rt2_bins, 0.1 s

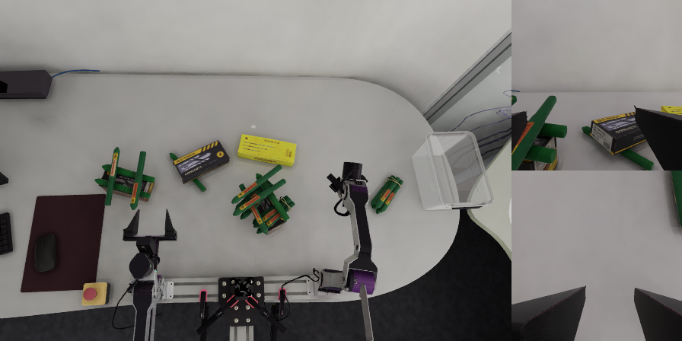R 322 -373 130, 27 -21 -94, -73 -68 -6, 41. L 239 289 194, 100 -1 -3, -1 -100 1, 88. Camera -7 14 1301, 33 -6 -94, -2 -100 5

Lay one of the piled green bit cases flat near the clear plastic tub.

0 126 140 131 128 127 127 141 128 128 128 128 128 128 2
